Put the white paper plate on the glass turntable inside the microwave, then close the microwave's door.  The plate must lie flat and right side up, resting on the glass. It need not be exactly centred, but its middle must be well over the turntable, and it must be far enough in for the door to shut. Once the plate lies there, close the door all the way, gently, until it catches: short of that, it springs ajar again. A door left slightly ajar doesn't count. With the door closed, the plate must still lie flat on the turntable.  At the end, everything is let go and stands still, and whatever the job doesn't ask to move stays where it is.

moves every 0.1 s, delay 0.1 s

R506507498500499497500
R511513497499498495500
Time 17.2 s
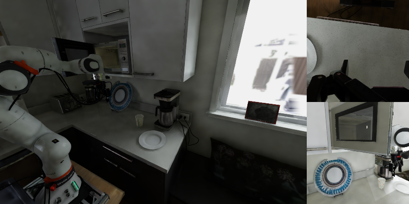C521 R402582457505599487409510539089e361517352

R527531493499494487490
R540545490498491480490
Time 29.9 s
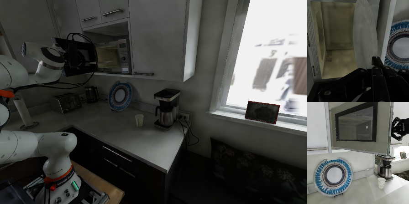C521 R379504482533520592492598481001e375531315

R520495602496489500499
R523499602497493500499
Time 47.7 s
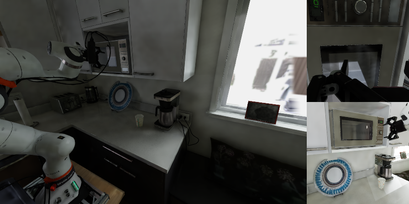C521 R407501489546518587492598484089e365524326

R501497502
R501496502
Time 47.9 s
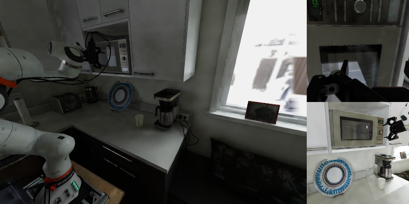C521 R407501490546518587492598484089e365524326

R501496501
R500497501
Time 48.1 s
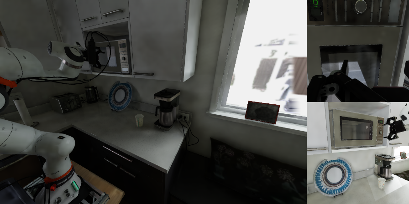C521 R407501490546518587492598484089e365524326

hold
hold
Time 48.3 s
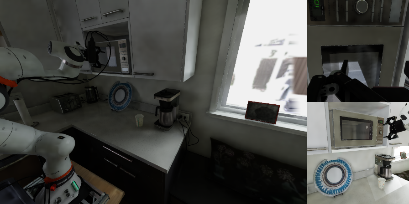C521 R407500490546518587492598484089e365524326

hold
hold
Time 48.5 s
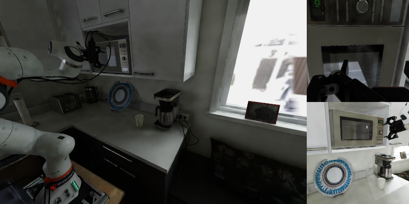C521 R407500490546518587492598484089e365524327

hold
hold
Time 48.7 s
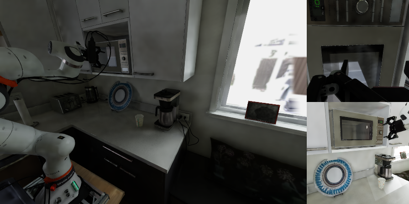C521 R407500490546518587492598484089e365524327

hold
hold
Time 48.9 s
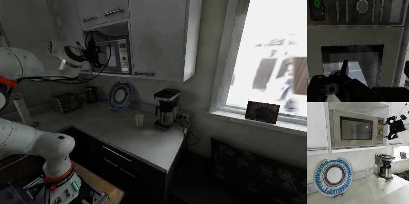C521 R407500490546518587492598484089e365524327

hold
hold
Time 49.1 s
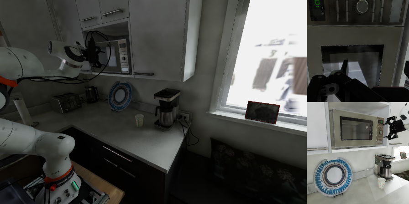C521 R407500490546518587492598484089e365524327

hold
hold
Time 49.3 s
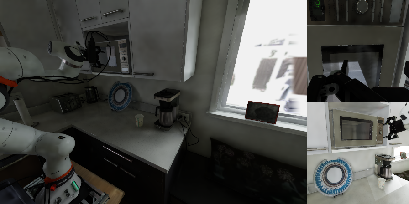C521 R407500490546518587492598484089e365524327

hold
hold
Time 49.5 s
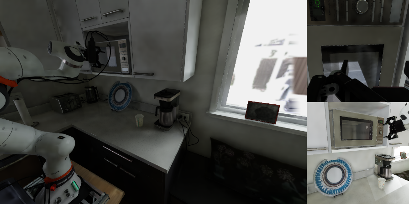C521 R407500490546518587492598484089e365524327

done
